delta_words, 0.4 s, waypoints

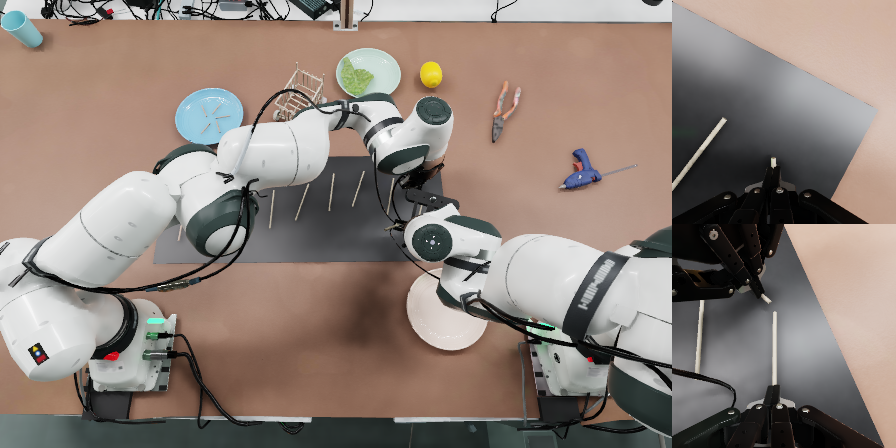R 214 1000 370, 12 90 41, 96 0 -29, 3. L 227 995 496, 10 99 5, 88 -11 47, 3. Camera 1017, 0 93 36, 100 0 0

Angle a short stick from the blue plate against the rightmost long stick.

R right 0 close 2 L right 2 down 6 near 6 tipaway 0 close 3
